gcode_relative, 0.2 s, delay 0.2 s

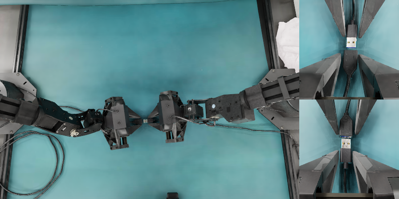R -65 -16 23, -6 76 -65, 100 8 0, 13. L -70 33 22, 9 -73 -67, -99 -14 1, 17. Camera -128 -6 676, 20 0 -98, -2 -100 0

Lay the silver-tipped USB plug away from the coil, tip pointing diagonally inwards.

T1 G91 G1 X-0.5 Y1.6 Z0.2 A0.0 B0.0 C0.0 S0.0
T2 G91 G1 X0.0 Y0.0 Z0.0 A0.0 B0.0 C0.0 S0.0
